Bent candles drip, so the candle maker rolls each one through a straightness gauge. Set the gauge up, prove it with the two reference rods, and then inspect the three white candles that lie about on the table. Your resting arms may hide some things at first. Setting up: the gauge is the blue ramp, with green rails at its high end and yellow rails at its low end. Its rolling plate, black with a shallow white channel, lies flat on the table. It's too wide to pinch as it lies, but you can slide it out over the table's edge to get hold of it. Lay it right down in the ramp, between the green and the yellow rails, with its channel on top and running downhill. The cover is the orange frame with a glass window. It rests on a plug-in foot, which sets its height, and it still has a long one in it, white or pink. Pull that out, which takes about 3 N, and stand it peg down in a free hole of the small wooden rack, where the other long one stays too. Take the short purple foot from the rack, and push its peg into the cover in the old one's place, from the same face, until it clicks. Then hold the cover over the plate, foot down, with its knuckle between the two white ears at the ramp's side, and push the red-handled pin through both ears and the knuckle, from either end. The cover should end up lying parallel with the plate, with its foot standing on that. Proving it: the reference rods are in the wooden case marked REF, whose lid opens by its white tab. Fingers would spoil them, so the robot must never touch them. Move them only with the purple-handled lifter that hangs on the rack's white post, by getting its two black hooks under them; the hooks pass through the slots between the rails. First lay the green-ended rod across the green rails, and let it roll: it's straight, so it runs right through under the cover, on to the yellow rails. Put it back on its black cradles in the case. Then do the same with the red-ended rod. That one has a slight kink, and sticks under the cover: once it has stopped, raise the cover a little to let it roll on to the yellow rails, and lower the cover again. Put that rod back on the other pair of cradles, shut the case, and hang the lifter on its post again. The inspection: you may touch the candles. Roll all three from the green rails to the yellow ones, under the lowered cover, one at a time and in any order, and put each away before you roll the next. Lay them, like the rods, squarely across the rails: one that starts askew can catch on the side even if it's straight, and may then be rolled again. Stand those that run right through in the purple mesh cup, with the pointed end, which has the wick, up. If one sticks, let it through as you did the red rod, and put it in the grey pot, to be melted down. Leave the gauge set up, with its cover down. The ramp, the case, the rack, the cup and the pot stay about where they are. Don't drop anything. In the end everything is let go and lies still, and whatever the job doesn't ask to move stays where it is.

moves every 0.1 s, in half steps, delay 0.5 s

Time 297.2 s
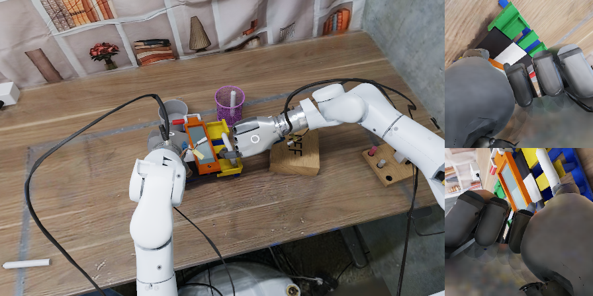C556 R506696380458578546589527536033e609636317 L476683360500600506470495595032e474669244

R495512503
R495512505e498494506
R496512505e498492508
R500514508
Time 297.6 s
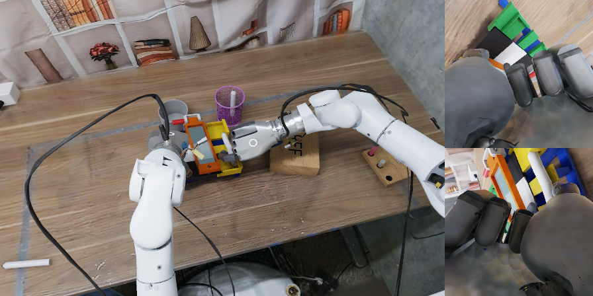C556 R506701381458578547589527536033e607637317 L476683360500600506470495595032e474669244

R501508504502500501469
R499500502502500501469
R500500500502500501490
R500500500500500500490
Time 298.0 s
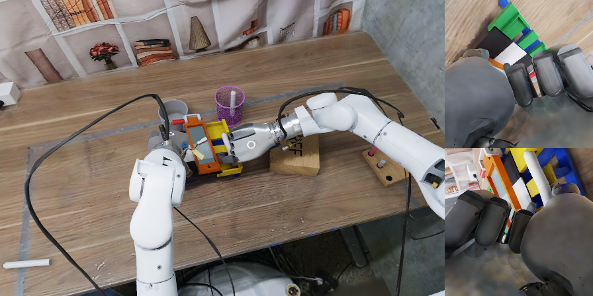C556 R504703381457578546589527536033e606638317 L476683360500600506470495595032e474669244

R500500500500500500490
hold
hold
hold
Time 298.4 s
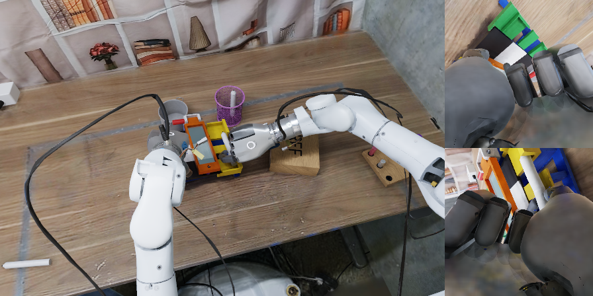C556 R505705382457577547589527537012e605637318 L476683360500600506470495595032e474669244

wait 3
R500462500 L488458499505500489500
R498424499502500501490 L476414497508500477500
R492412500518498503490 L462386504511498474500
R488426492532496505490 L459384505513498475500
R487456480530494504490 L465400505510496480500
R489476478526494503490 L465416498505498489500e325452517
R492480483524496505490 L477420502507500490500
R492480485524496505490 L498422508507498483505
